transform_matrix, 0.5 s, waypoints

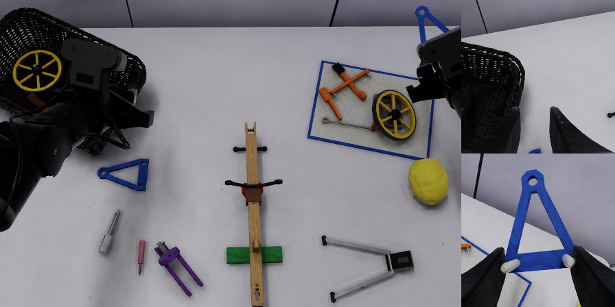R 531 -313 189, 88 0 -47, 22 -88 42, 49. L 443 179 201, 67 -21 -71, -27 -96 3, 22. Camera 28 14 931, 40 0 -92, 1 -100 0
right matrix: 0.417 0.224 0.881 0.531 0.474 -0.881 0.000 -0.313 0.776 0.417 -0.473 0.189; gripper: 0.049
left matrix: 0.689 -0.265 0.674 0.443 -0.165 -0.964 -0.210 0.179 0.705 0.034 -0.708 0.201; gripper: 0.022

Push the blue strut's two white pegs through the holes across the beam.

right matrix: -0.087 0.382 0.920 0.521 0.794 -0.531 0.296 -0.227 0.602 0.756 -0.257 0.249; gripper: 0.006
left matrix: 0.536 -0.765 0.357 0.377 -0.522 -0.632 -0.573 0.070 0.664 0.121 -0.738 0.272; gripper: 0.021
